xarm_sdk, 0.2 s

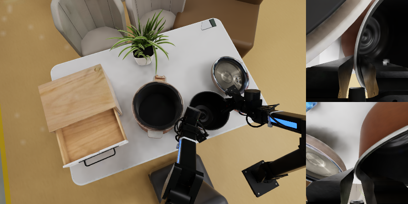R 371 -321 153, 57 8 -82, -14 99 0, 11. L 342 -112 144, 15 -46 -87, 12 -87 48, 11. Camera 271 151 1064, 26 -11 -96, -39 -92 0
right.set_servo_cartesian([371.4, -320.6, 152.7, 179.8, 35.3, -172.1])
right.set_gripper_position(111)
left.set_servo_cartesian([341.6, -111.6, 143.7, 151.2, -4.0, 10.4])
left.set_gripper_position(109)

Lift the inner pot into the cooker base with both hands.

right.set_servo_cartesian([371.2, -320.0, 150.7, 179.8, 35.2, -172.2])
right.set_gripper_position(0)
left.set_servo_cartesian([341.9, -111.3, 143.8, 151.3, -4.0, 10.5])
left.set_gripper_position(0)
